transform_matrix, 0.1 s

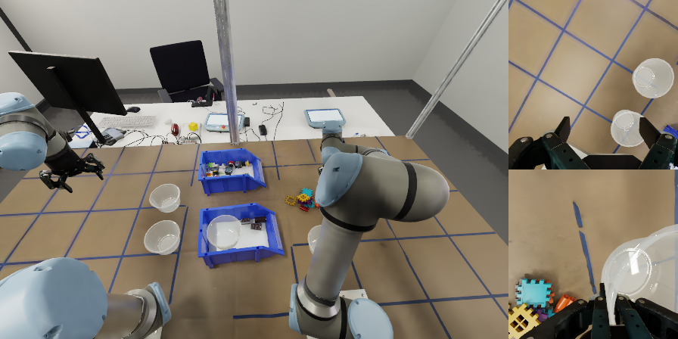R 582 -491 106, -9 -24 -97, -16 -95 26, 8. L 425 472 348, 4 2 -100, 52 -85 0, 90. Camera -48 -67 901, 67 -4 -74, -6 -100 0
right matrix: 0.983 -0.160 -0.095 0.582 -0.179 -0.954 -0.243 -0.491 -0.051 0.255 -0.966 0.106; gripper: 0.008
left matrix: 0.850 0.524 0.042 0.425 0.524 -0.851 0.021 0.472 0.046 0.004 -0.999 0.348; gripper: 0.090

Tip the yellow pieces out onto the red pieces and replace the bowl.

right matrix: 0.963 -0.254 -0.089 0.592 -0.269 -0.911 -0.314 -0.521 -0.001 0.326 -0.945 0.096
left matrix: 0.851 0.524 0.042 0.425 0.523 -0.852 0.021 0.472 0.046 0.004 -0.999 0.348
